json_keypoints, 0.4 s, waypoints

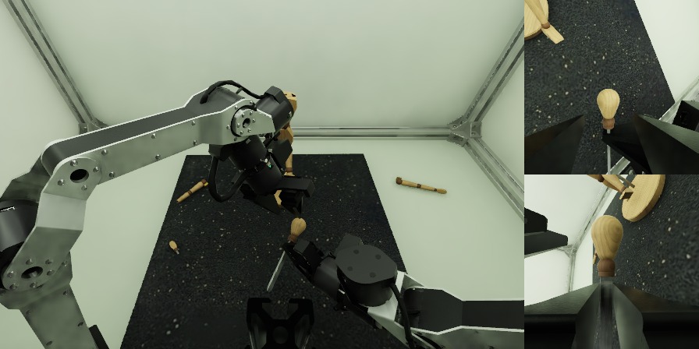R 211 -24 126, 68 63 -38, -5 -47 -88, 11. L 259 -21 183, -5 -43 -90, -47 -79 40, 48. Camera -44 9 591, 70 4 -71, 3 -100 -3
{"right": {"points": [129.5, -100.1, 170.9, 211.6, -17.0, 139.3, 210.1, -31.6, 112.1]}, "left": {"points": [265.2, 31.0, 290.6, 243.3, -47.6, 196.3, 275.3, 6.3, 168.7]}}

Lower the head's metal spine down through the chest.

{"right": {"points": [129.6, -101.0, 167.8, 211.0, -19.9, 131.7, 210.0, -29.5, 113.8]}, "left": {"points": [253.3, 8.9, 299.5, 239.7, -59.4, 195.0, 274.7, 3.2, 175.9]}}
